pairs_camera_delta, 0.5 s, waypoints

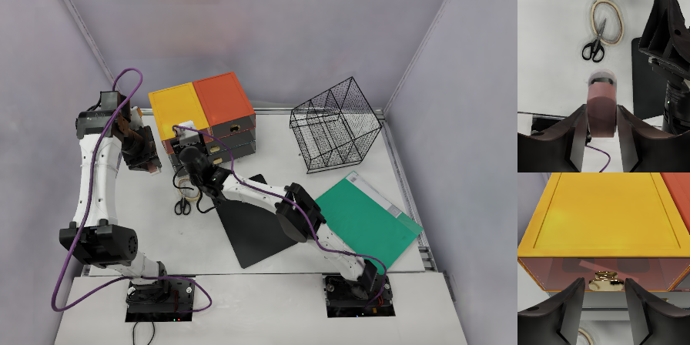R -235 -99 958, -36 -73 57, 93 -32 19, 44. L -306 -23 829, 7 18 98, 93 -36 0, 28. Camera 970, 0 -53 -85

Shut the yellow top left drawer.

R: position x=+3 y=+2 z=-6 rotation rx=-0.1 ry=-0.1 rz=-0.4 grip=-44 | L: grip=-28
